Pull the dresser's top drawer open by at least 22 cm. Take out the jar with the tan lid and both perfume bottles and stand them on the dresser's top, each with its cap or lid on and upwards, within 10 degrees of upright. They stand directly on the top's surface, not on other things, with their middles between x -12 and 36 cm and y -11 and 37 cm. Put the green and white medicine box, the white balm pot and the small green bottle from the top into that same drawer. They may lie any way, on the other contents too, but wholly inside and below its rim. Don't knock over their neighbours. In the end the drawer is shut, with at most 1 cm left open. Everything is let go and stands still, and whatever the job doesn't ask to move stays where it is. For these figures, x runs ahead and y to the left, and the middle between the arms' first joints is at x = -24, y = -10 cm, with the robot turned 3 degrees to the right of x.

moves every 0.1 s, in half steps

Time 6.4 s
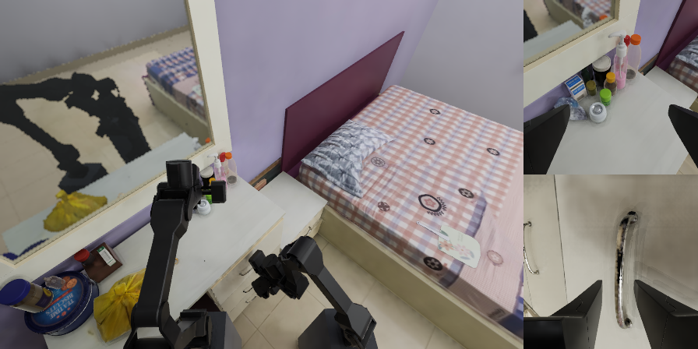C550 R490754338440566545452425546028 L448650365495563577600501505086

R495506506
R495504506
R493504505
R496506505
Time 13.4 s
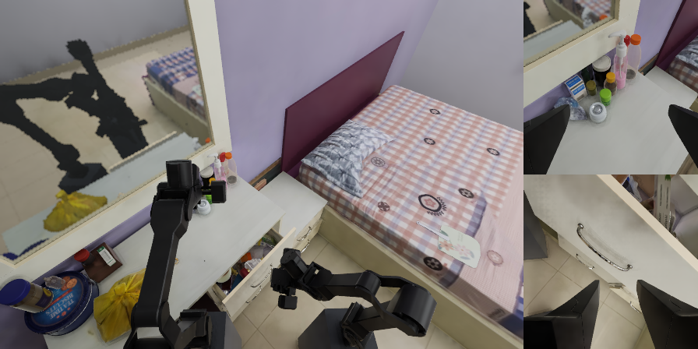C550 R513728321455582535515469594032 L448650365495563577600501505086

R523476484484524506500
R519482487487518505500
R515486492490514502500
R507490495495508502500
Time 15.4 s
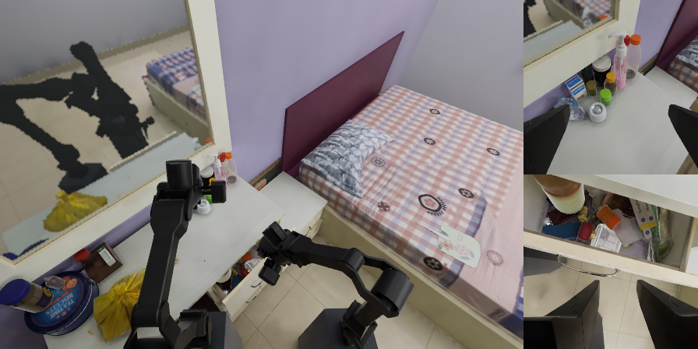C550 R505720336472593524551493585032 L448650365495563577600501505086

R471504561479526492500
R477508558482526491500
R481510549484524492500
R485510541487520494500
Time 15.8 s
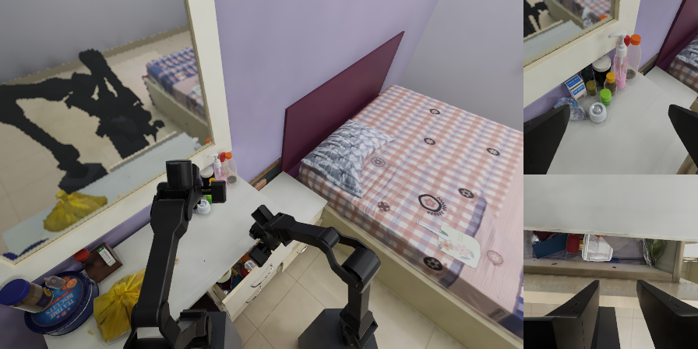C550 R501722347480597517565500576032 L448650365495563577600501505086

R490508531491514496500
R494508517493508497500
R498504508
hold
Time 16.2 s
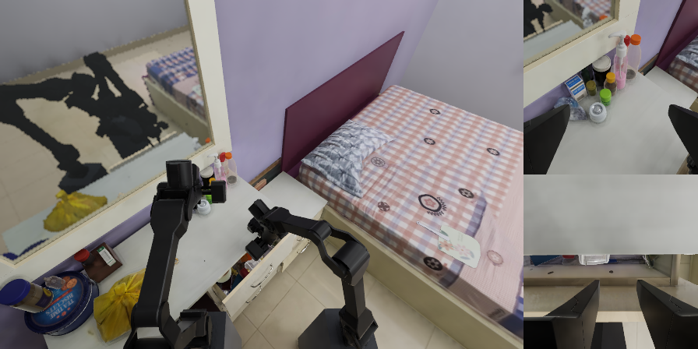C550 R500723350483598514569501572032 L448650365495563577600501505086

hold
hold
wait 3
R498510499500500500515
R501522498500500500515
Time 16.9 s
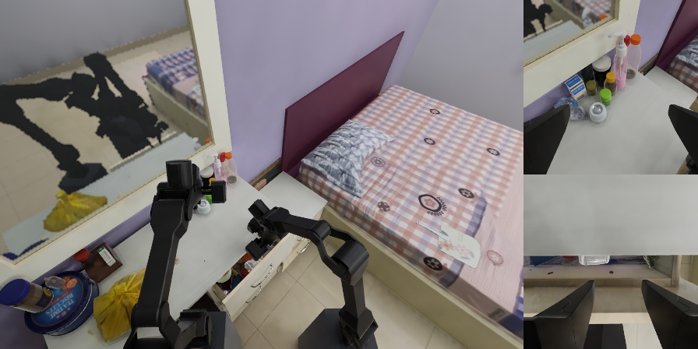C550 R500724350483598514569501572045 L448650365495563577600501505086

R501530498500500500534
R503530499500500500526
R501530498500500500516
R501522498
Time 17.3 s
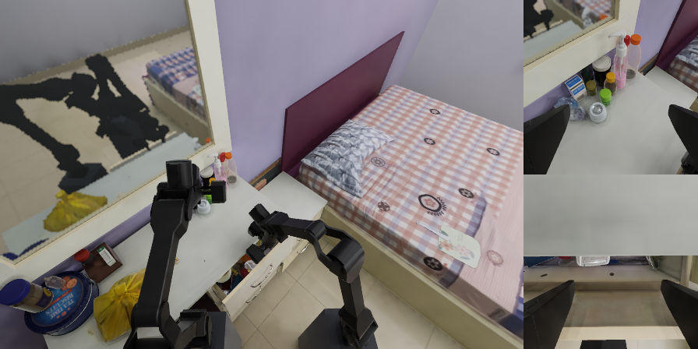C550 R500730350483598514569501572075 L448650365495563577600501505086

R505520494500500500511
R511520492500500500511
R512522488501500498505
R515512487
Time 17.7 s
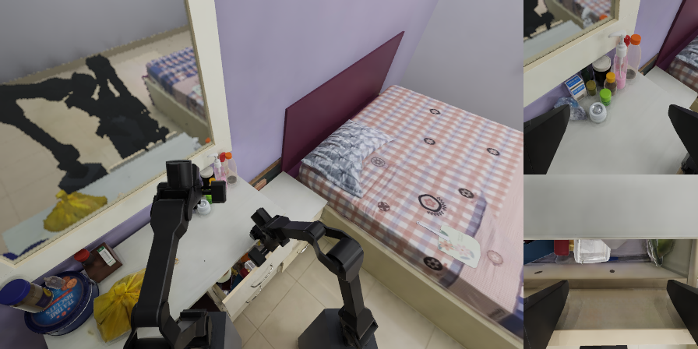C550 R502733348483597515569501572086 L448650365495563577600501505086

R519504483
R525506476496500498500
R526506475
R520506481
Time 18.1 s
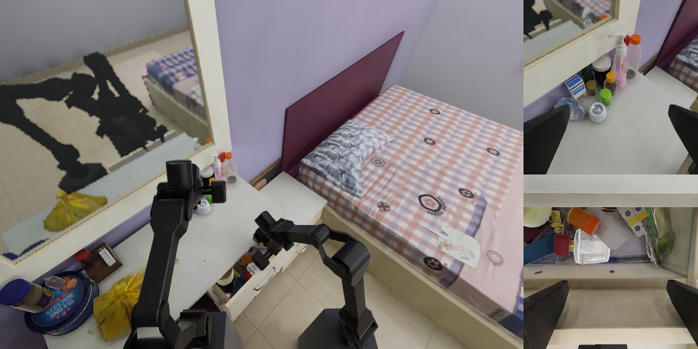C550 R505733345483597515569501572086 L448650365495563577600501505086

R521506479
R523504480497500496500
R527504475
R525504476
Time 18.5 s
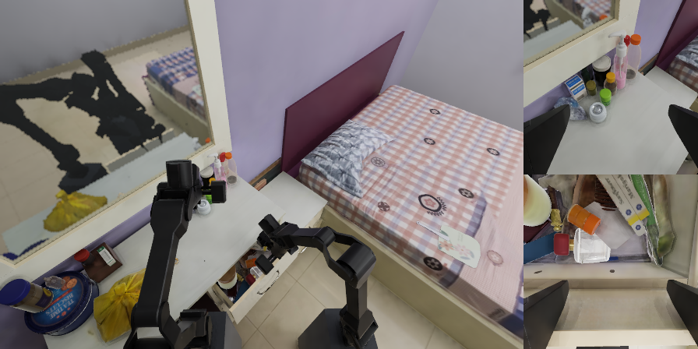C550 R509733341484598514569501572086 L448650365495563577600501505086

R526502475
R518502482
R518504482497500496500
R520502481
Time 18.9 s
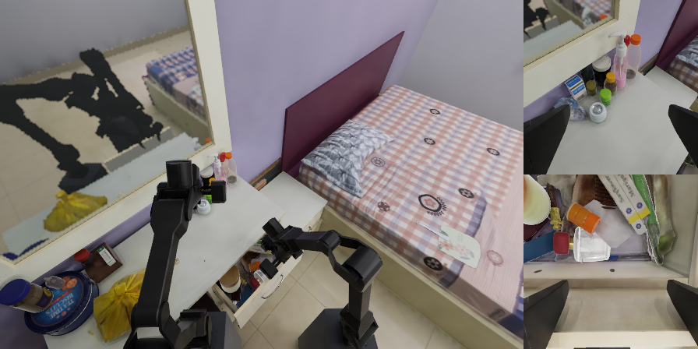C550 R512734338485598513569501572086 L448650365495563577600501505086

R524502478
R526502475
R525502476496502498500
R519502484
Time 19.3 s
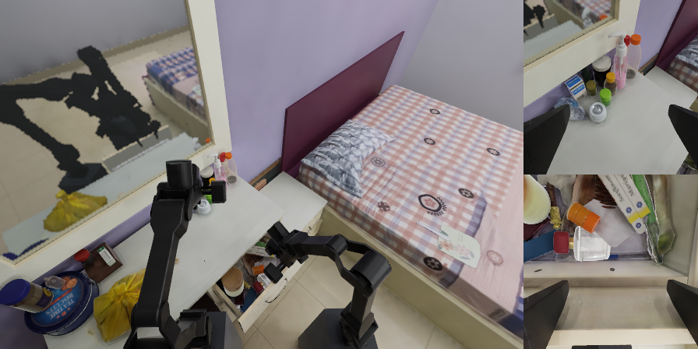C550 R517733334485598513569501572086 L448650365495563577600501505086

R519502484
R521504479499500497500
R526504475
R525502476497500496500
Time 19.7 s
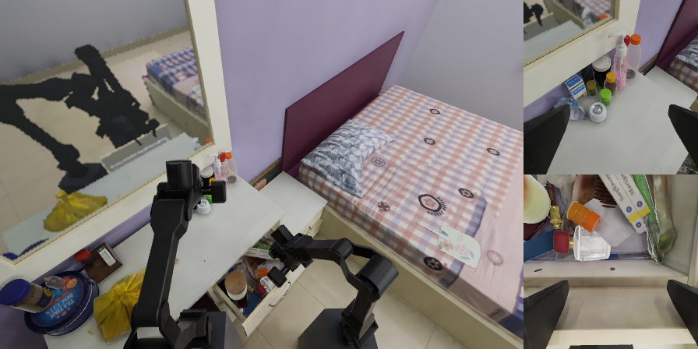C550 R520734330486598512569501572086 L448650365495563577600501505086

R527502475
R517500484
R518502482
R520502481
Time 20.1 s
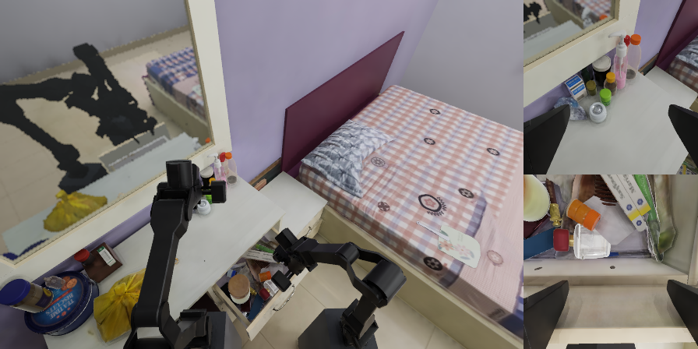C550 R524733327486598512569501572086 L448650365495563577600501505086

R525504476497500496500
R526502477
R527502475
R519502483
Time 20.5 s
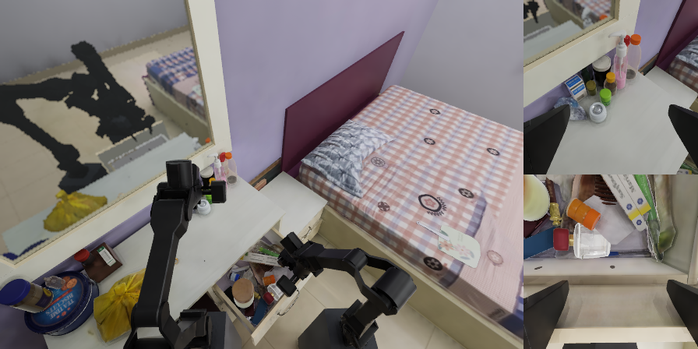C550 R528733323487599511569501572086 L448650365495563577600501505086

R518502482497500496500
R519500483
R524502478
R526502475
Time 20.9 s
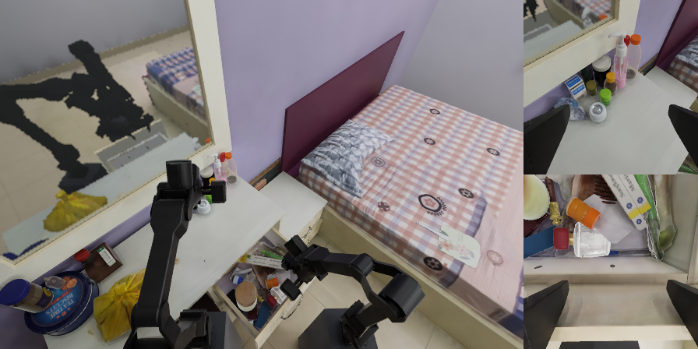C550 R531733320488599511569501572086 L448650365495563577600501505086

R526504475497500496500
R520504481
R517502484
R519502484
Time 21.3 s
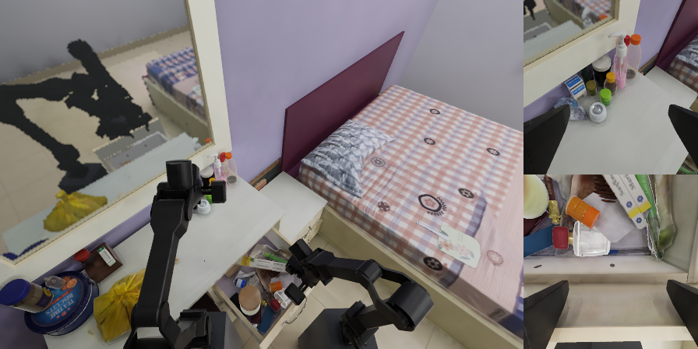C550 R535733316489599510569501572086 L448650365495563577600501505086

R518502482496500498500
R517500484
R517502484
R515502487
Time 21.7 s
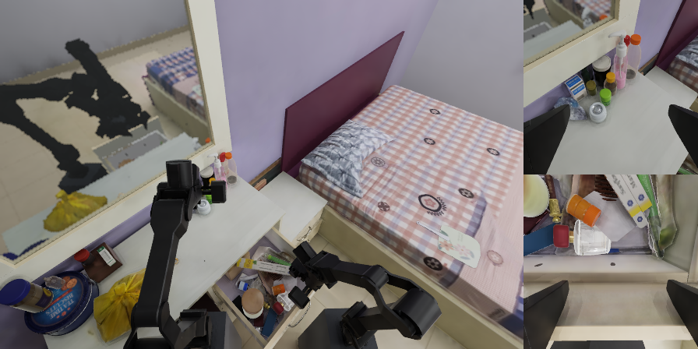C550 R537733314489599509569501572086 L448650365495563577600501505086

R512502488
R512502488
R511502490
R511502490497500496500
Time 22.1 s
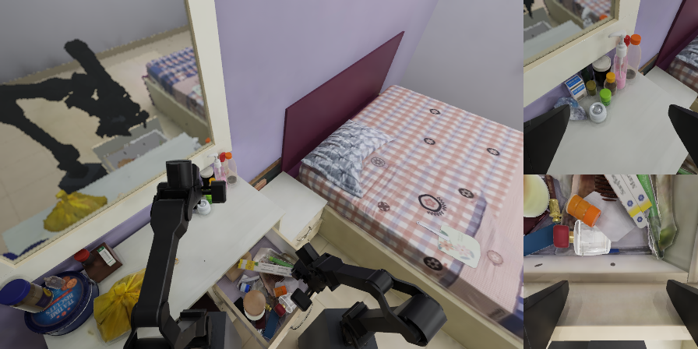C550 R539733312489599508569501572086 L448650365495563577600501505086

R509502491
R509502491
R509502491
R511502490
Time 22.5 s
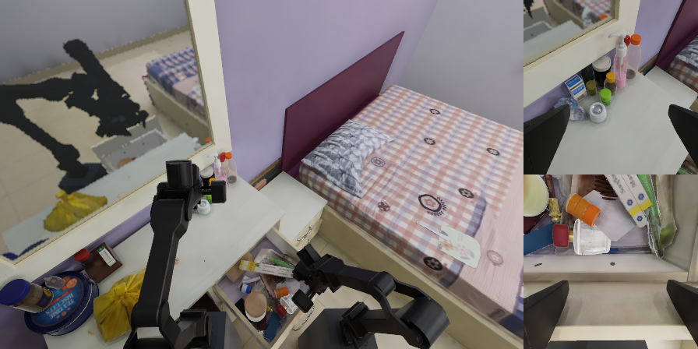C550 R540733311490599508569501572086 L448650365495563577600501505086

R510502489
R509502491
R511502490
R510502489
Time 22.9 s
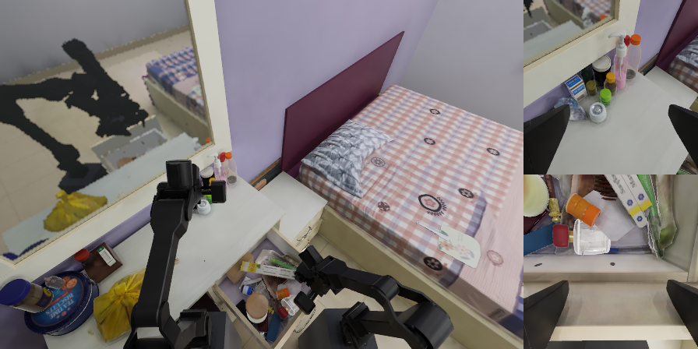C550 R542733310490599508569501572086 L448650365495563577600501505086

R509500491
R508502493
R506502496
R504502495
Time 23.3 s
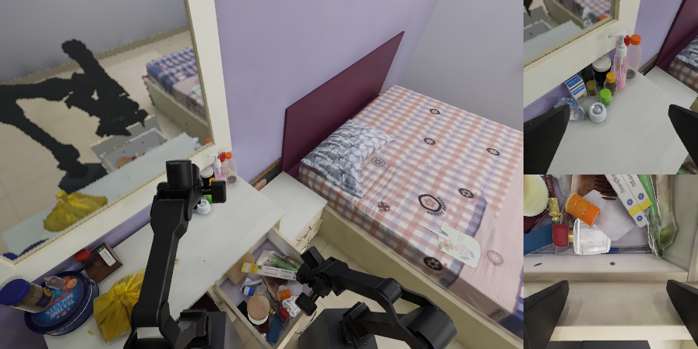C550 R543733309490599508569501572086 L448650365495563577600501505086

hold
hold
R494502499501498498500
R470508503504490502500
R435514506508480506500
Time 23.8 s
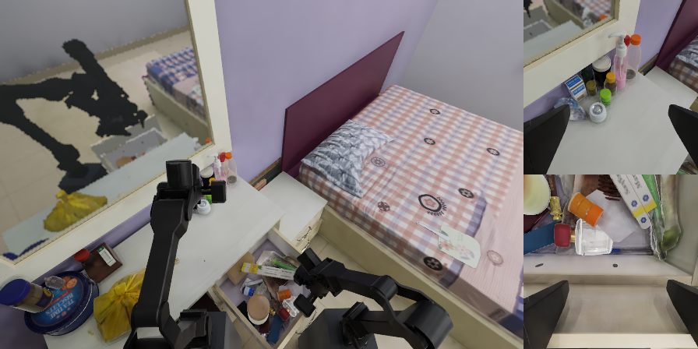C550 R540735308490599508566500575086 L448650365495563577600501505086

R403518502512472512500
R383520490513466515500
R375524473511464519500
R378526455508464520500
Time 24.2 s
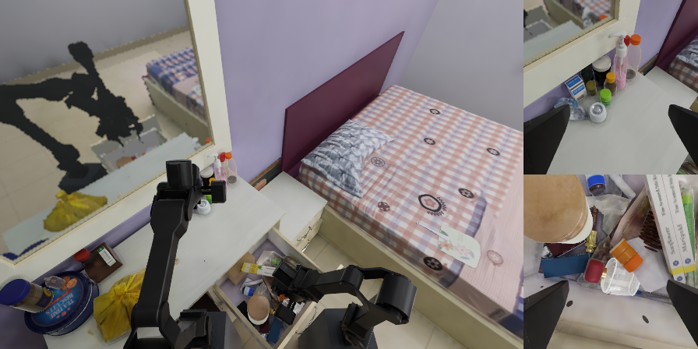C550 R518740305477597512546500589086 L448650365495563577600501505086

R391524445507468519500
R417518447504474515500
R449510462502484510500
R476502484500494504500
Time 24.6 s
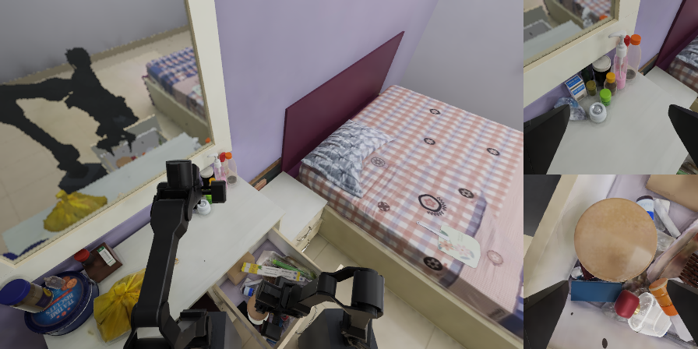C550 R504743296468594509531501595086 L448650365495563577600501505086

R493500497
R497500501
R497500501
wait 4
R497508501
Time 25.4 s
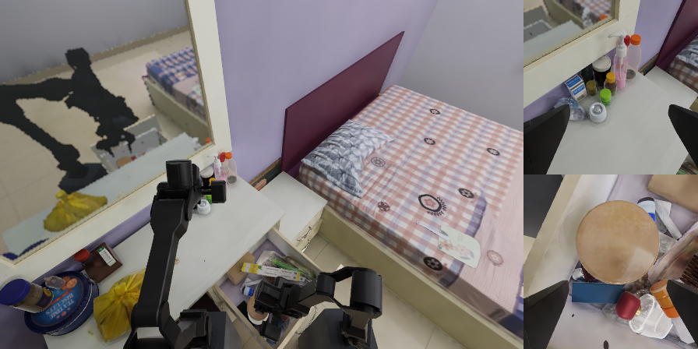C550 R504743296468594509531501595086 L448650365495563577600501505086

R496516503
R495522502
R494522504
R496522505
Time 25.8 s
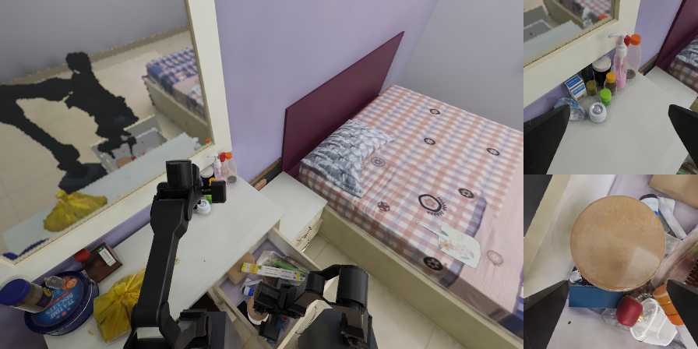C550 R503747297468594510532501595086 L448650365495563577600501505086

R496518505
R492514503502502501500
R489512504
R489510504
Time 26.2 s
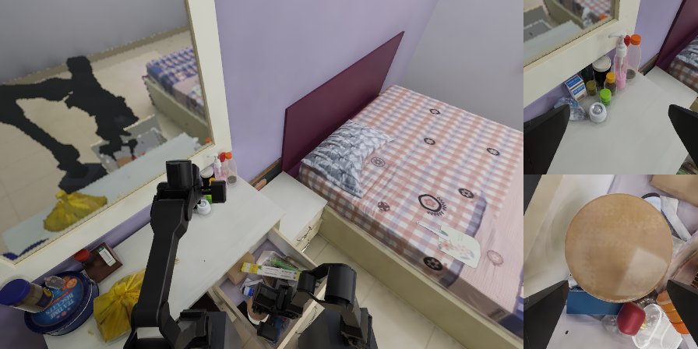C550 R501750297467594510533501595086 L448650365495563577600501505086

R494508504
R492506503
R490504502
R489502504
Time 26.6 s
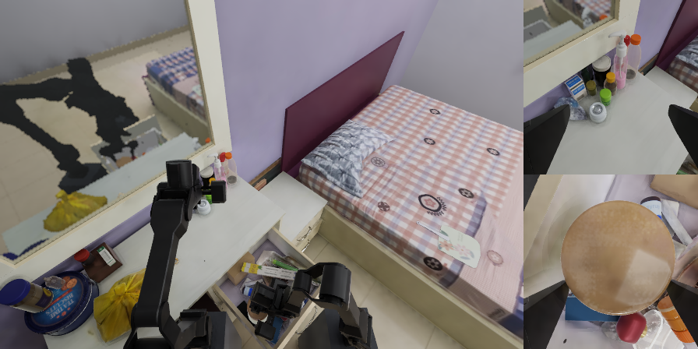C550 R500752298467594510533501594086 L448650365495563577600501505086

R491502505
R492500503
R494502504
R492502503
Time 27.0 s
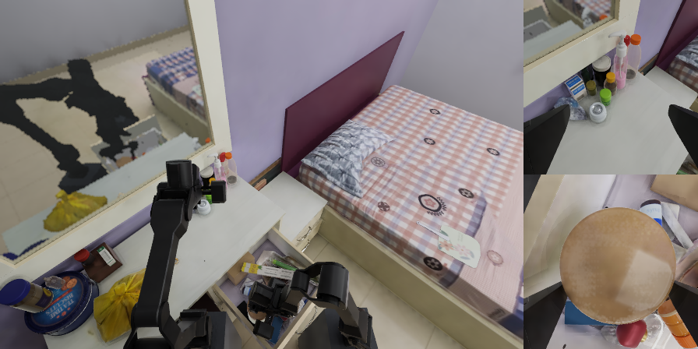C550 R498752299467594510533501594086 L448650365495563577600501505086

R489502504
R492502503
R491502505
R495500502
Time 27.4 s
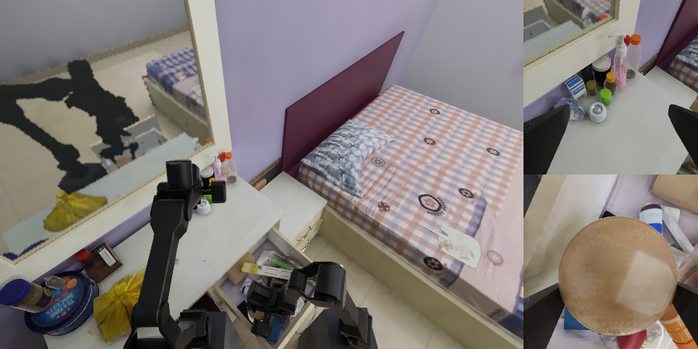C550 R497752299467594510533501594086 L448650365495563577600501505086

R493500501
R492500503
R495502502
R495500502
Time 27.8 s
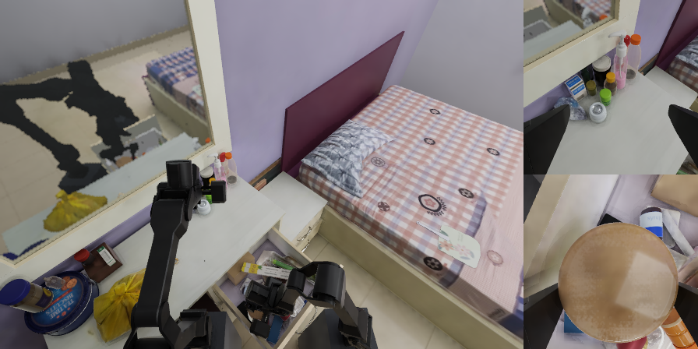C550 R495753299467594510533501594086 L448650365495563577600501505086

hold
R500500500500500500491
R499500502500500500491
R500500500500500500486
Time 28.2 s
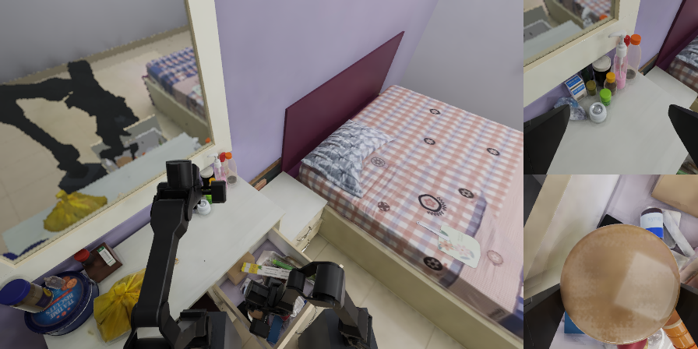C550 R495753299467594510533501595082 L448650365495563577600501505086

R498500499500500500487
R500500500500500500488
R500500500500500500489
R502500501500500500491
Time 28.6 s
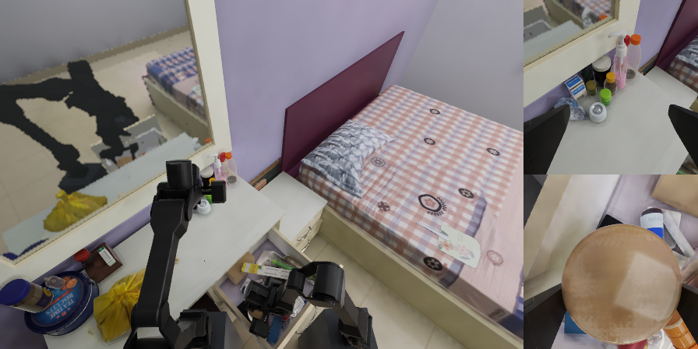C550 R495753299467594510533501595080 L448650365495563577600501505086

R502500501500500500491
hold
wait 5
R499494502
R503476504498502499490
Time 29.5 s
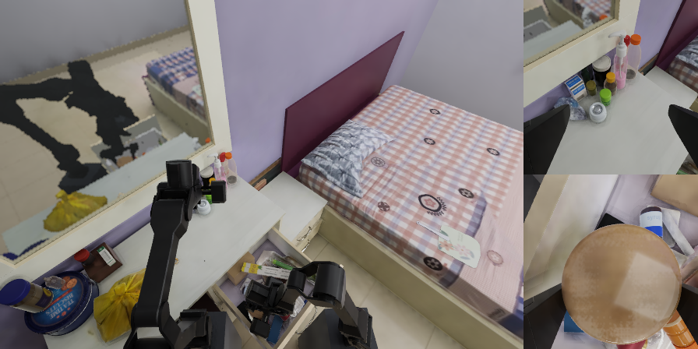C550 R496752300468594510533501594080 L448650365495563577600501505086

R507452508498504499490
R512432512499506497490
R520422510497506496490
R529422505496506498490
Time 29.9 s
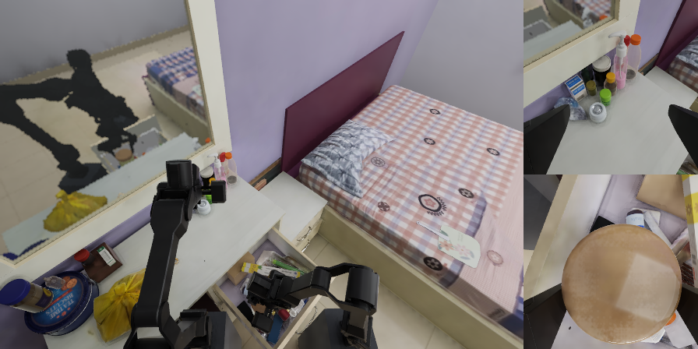C550 R499739302471595510537502593080 L448650365495563577600501505086

R531428506496506498490
R529444500496506498490
R516462499
R504482500
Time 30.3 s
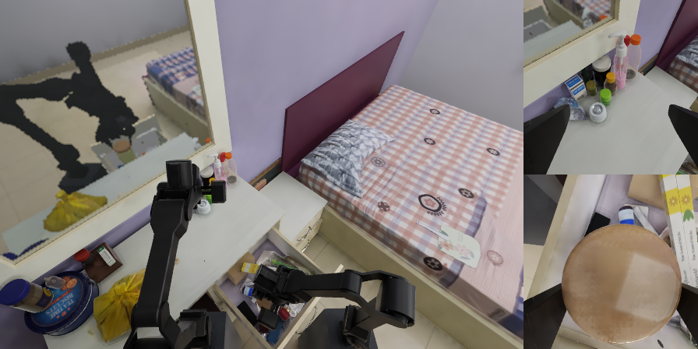C550 R504729302472596509540503592080 L448650365495563577600501505086

R500496500
hold
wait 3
R494486513501504503490
R484454548505514509490
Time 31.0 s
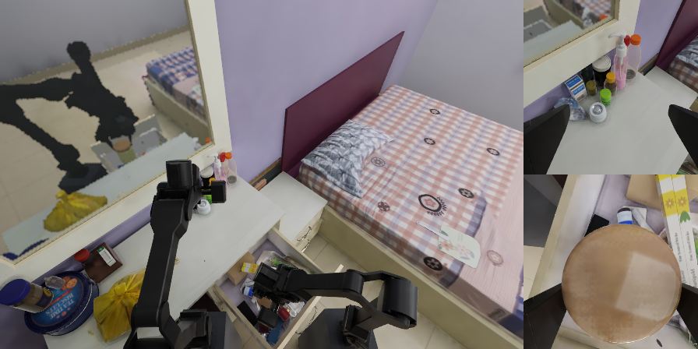C550 R503727304471595510542503591080 L448650365495563577600501505086

R478410592508528515490
R487368629514540522490
R511340643517546524490
R543330636518546522490
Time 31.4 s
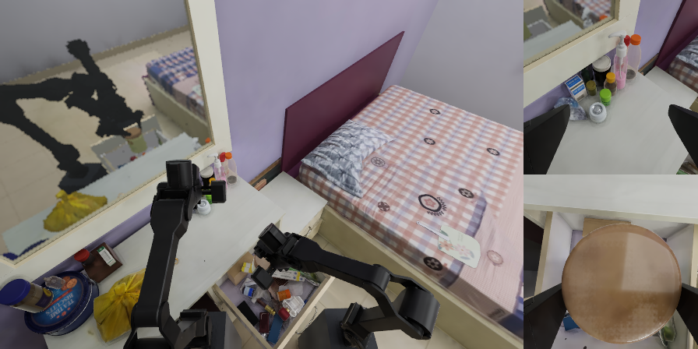C550 R502701329463588528564503576080 L448650365495563577600501505086

R563338614517542519490
R566364580517534515490
R545412544511520510490
R519464516505508504490
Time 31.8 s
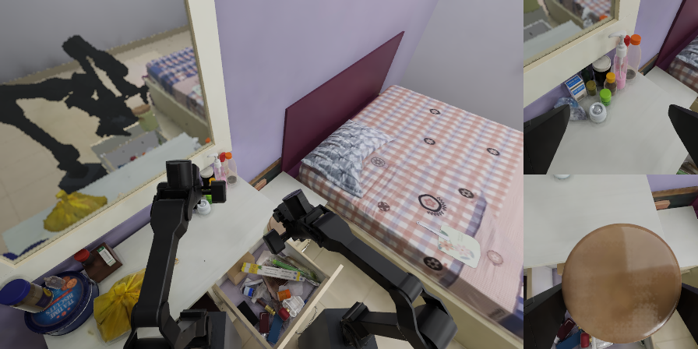C550 R513679344463582544579503562080 L448650365495563577600501505086

R504492502
hold
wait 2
R499496502
R499496502
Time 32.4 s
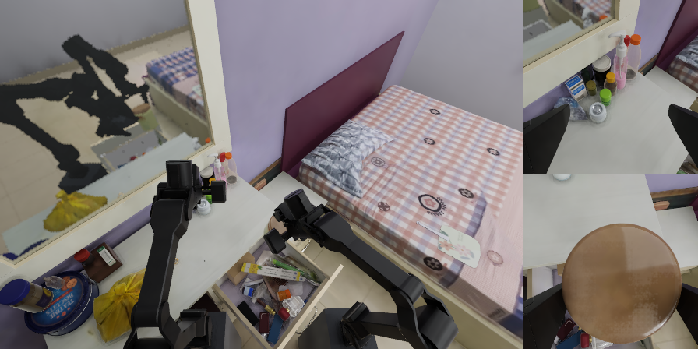C550 R513678344463582544579503562080 L448650365495563577600501505086

hold
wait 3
R496498503
R493498514497500496490
R484494532495502496490
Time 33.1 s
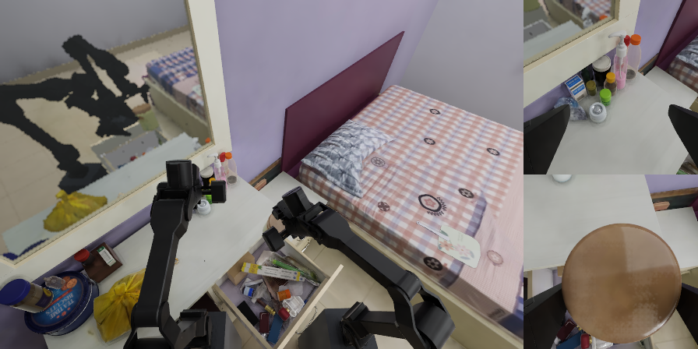C550 R511677346463582543579503562080 L448650365495563577600501505086

R476494546492504494490
R471500559491504491490
R469508569489504490490
R465514577489504490490
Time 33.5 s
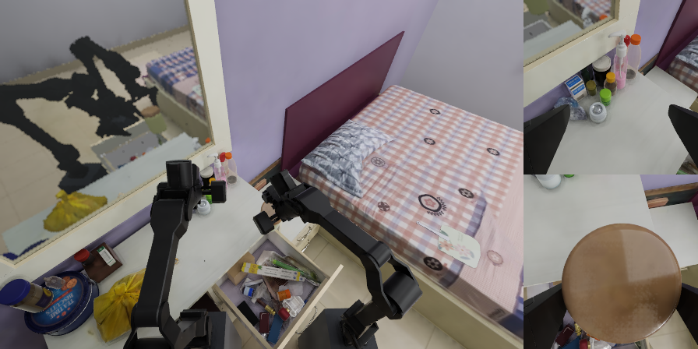C550 R505678358469587539581502559080 L448650365495563577600501505086

R466524579486506491490
R470532581488506492490
R474542576489506490490
R478548569489504490490
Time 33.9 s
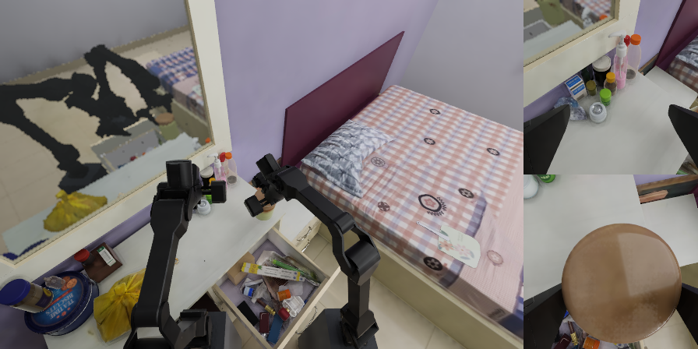C550 R500685374476591533583502556080 L448650365495563577600501505086

R480548559488504492490
R486546547490504493490
R494534535494504495490
R497522521
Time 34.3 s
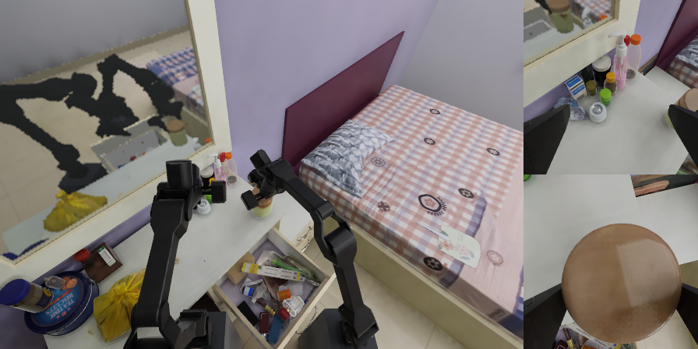C550 R497693383481594528584501554080 L448650365495563577600501505086

R498510508
hold
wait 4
R500504500
R500508500
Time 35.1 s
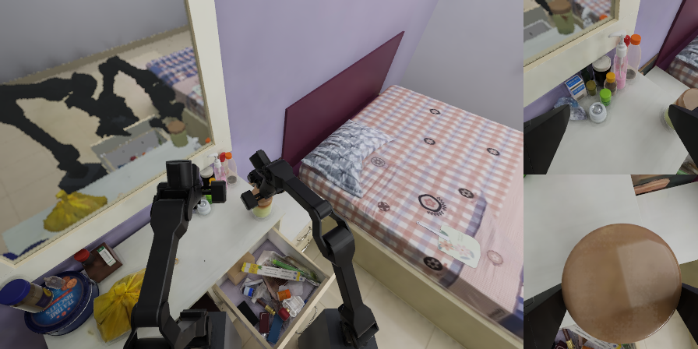C550 R497694383481594527584501554080 L448650365495563577600501505086

R498506499
R500510500
R499508502
R500508500
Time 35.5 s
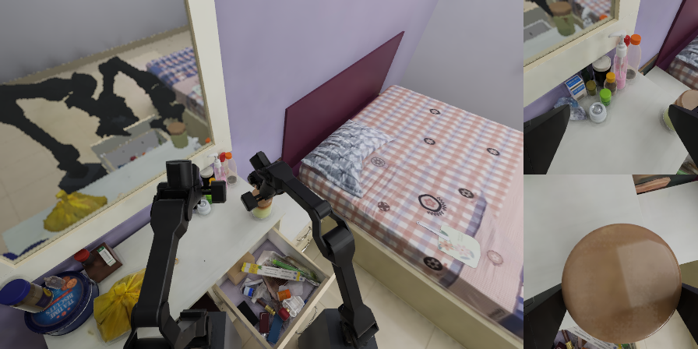C550 R497696383481594527584501554080 L448650365495563577600501505086

R498506499
R499506502
R500508500
R500508500
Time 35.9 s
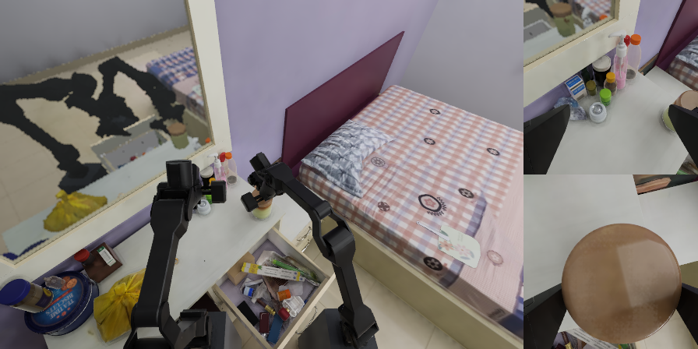C550 R497697383481594528584501554080 L448650365495563577600501505086

R501510498
R501512498
R498510499
R501510498
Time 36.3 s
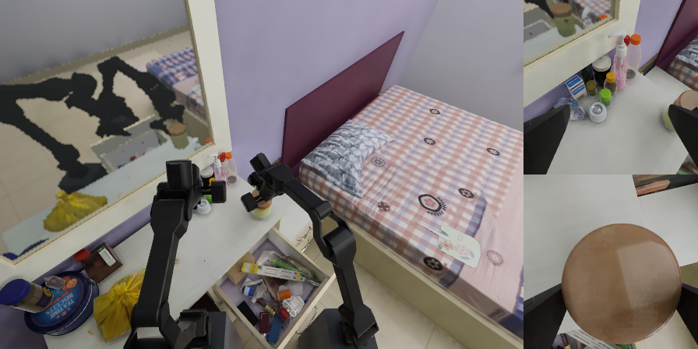C550 R497697384480594529584501554080 L448650365495563577600501505086

R501508498498500499514
R501508498498500499507
R501510498496500498505
R500504500
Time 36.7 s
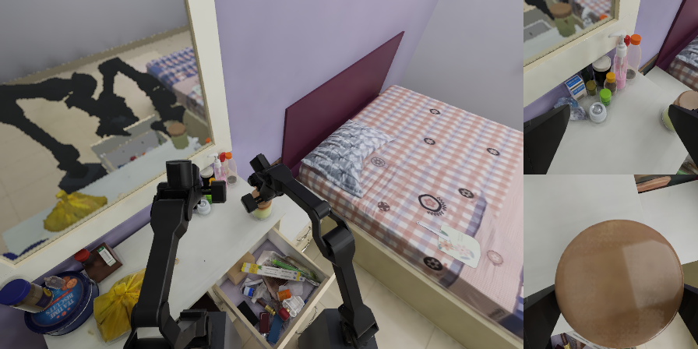C550 R497698383481594528584501554087 L448650365495563577600501505086

hold
hold
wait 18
R506498492501496498500
R519492469501488494500
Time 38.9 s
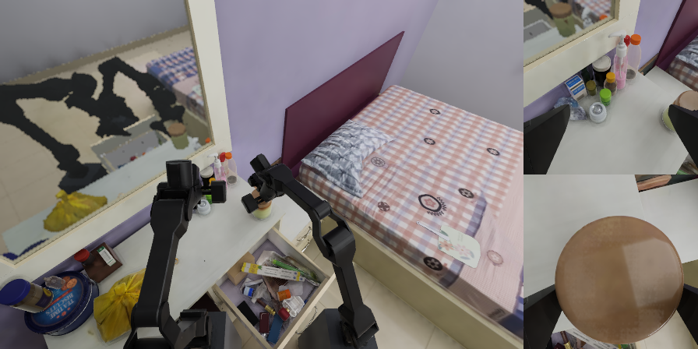C550 R498698382482595527583501555087 L448650365495563577600501505086

R535488446501478489500
R542486431499470488500
R543490434499472488500
R531494455502482492500
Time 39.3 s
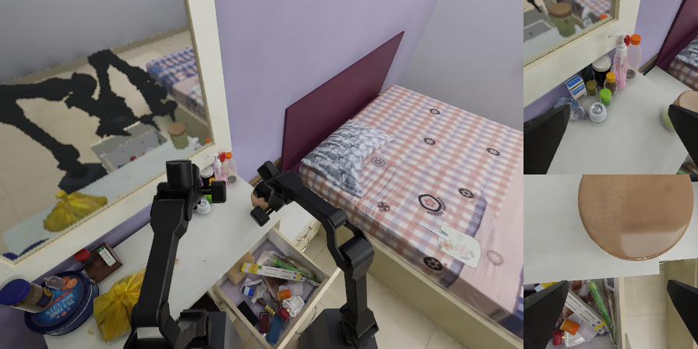C550 R506696370484596523572495569087 L448650365495563577600501505086

R512496479502492496500
R503500495
hold
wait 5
R492514485497492496500
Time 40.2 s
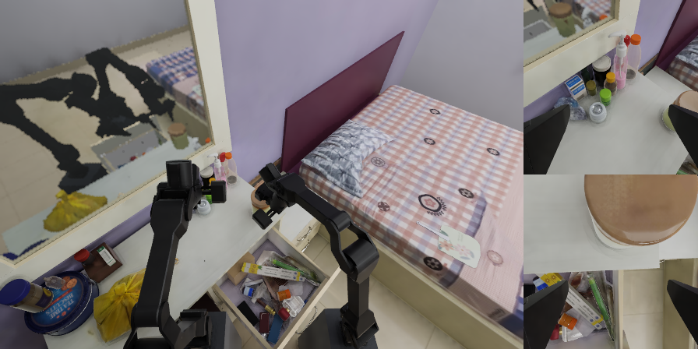C550 R507696368484596523570494571087 L448650365495563577600501505086

R474546443490470489500
R460588381480440477500
R462616333474418467500
R483622305471406464500
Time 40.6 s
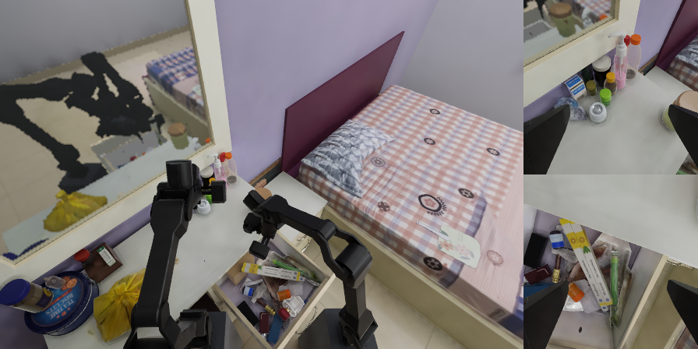C550 R501713342494600505533497595087 L448650365495563577600501505086

R513614302471404464500
R538596319472410466500
R550568360477426474500
R537540414485454484500
